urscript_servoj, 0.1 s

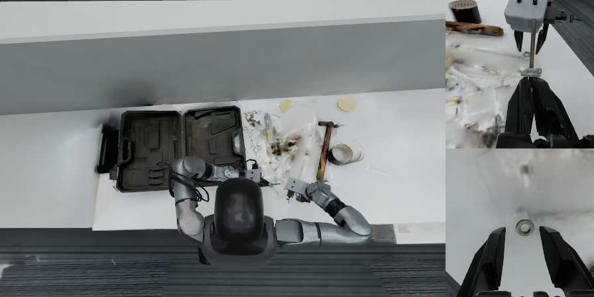R joints -2 -90 21 -29 27 36 40, 153 -262 20, 6 14 -99, 92 -40 0, 34. L joints -96 31 -127 -2 -76 -32 -8, 181 -119 81, -14 -93 -33, -99 14 1, 3. Camera -2 44 1022, 33 2 -94, 3 -100 -1
servoj([-0.0325, -1.5759, 0.3603, -0.4986, 0.4729, 0.6336, 0.6986]) # right
rq_move(148) # right
servoj([-1.6695, 0.5332, -2.2185, -0.0360, -1.3242, -0.5579, -0.1421]) # left
rq_move(245) # left

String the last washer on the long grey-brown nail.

servoj([-0.0368, -1.5679, 0.3717, -0.4871, 0.4517, 0.6310, 0.7006]) # right
rq_move(147) # right
rq_move(255) # left
